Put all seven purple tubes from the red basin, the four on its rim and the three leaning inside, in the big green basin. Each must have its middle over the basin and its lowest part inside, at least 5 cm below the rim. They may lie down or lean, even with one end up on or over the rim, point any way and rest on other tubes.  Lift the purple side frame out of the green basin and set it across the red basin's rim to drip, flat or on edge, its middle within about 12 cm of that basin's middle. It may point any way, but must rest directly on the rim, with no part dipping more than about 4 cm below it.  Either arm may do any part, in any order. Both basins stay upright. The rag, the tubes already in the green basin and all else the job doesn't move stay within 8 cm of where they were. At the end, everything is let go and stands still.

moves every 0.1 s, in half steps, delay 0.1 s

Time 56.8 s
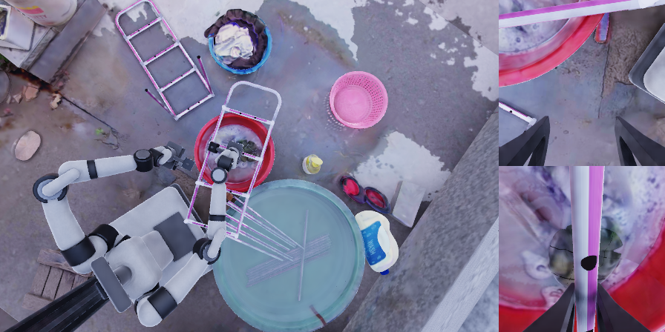C587 R488840286515597520530476592016e463778186 L427821274520598491457501410053e348732244

R489512511
R491506507502498500525
R493504505502498500525
R495504506502498500522
R496506504500500500505
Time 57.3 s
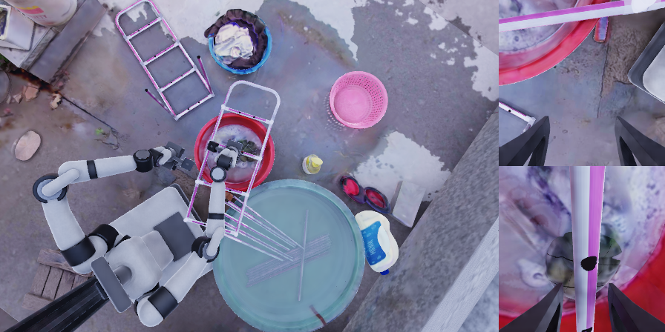C587 R487842287515597521530475592038e462779187 L427821274519598491457500410053e348732244

R494504503
R496506502
R498506500
R494486495
R491468491
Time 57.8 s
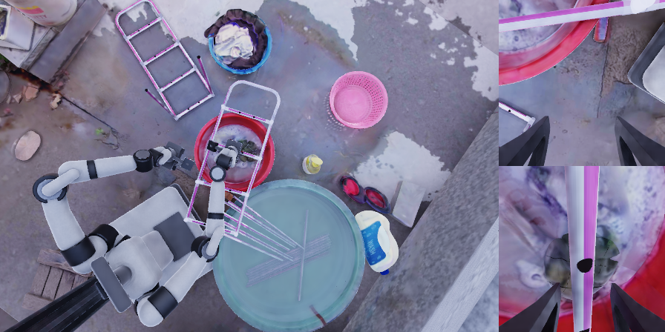C587 R487841288515596522530475592040e462778187 L427821274519598491457500410053e348732244

R486426480
R485400470
R493412473
R498442480
R502480486
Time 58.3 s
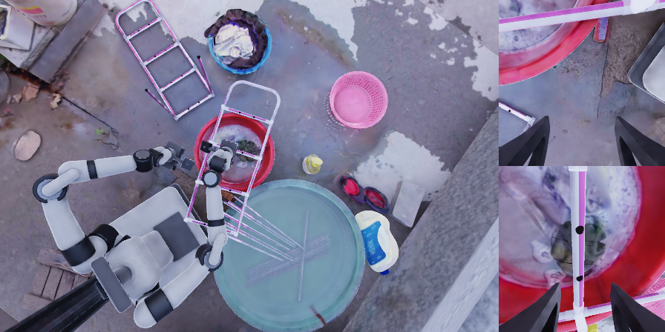C587 R482822285515596523529474592040e467772182 L427821274519598491457500410053e348732244

R505500489
R499506494
R498506496
R498506496
R499508494
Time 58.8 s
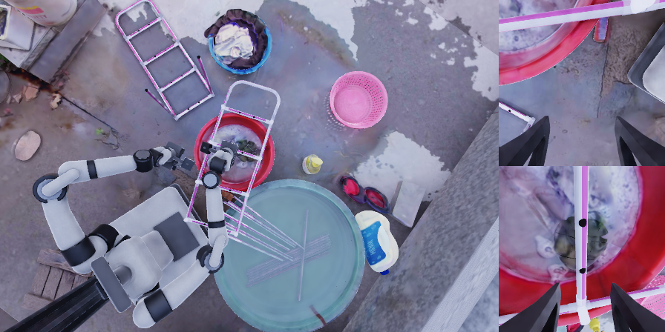C587 R483820283515596522529474592040e468770181 L427821274519598491457500410053e348732244

R499506494
R498506496
R498506496
R500508496
R498508496
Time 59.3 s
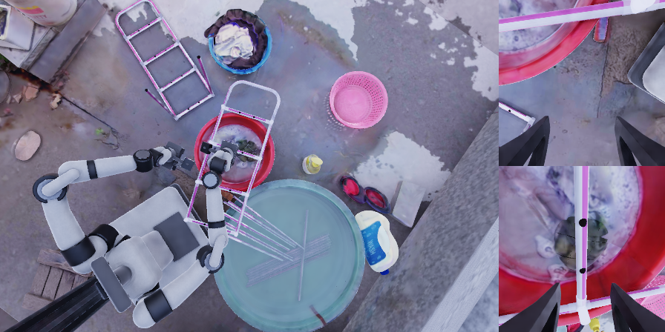C587 R483820283515596522529474592040e468770181 L427821274519598491457500410053e348732244

R498506496
R498506496
R498506496
R498508496
R498506496
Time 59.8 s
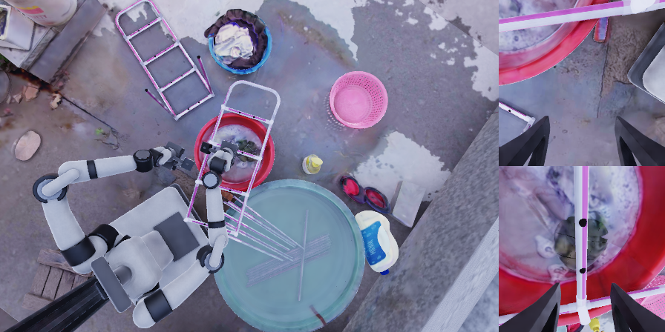C587 R483820283515596522529474592040e468770181 L427821274519598491457500410053e348732244

R498506496
R498506496
R500506496
R500504496
R500504496
R500506496
R498506496
done
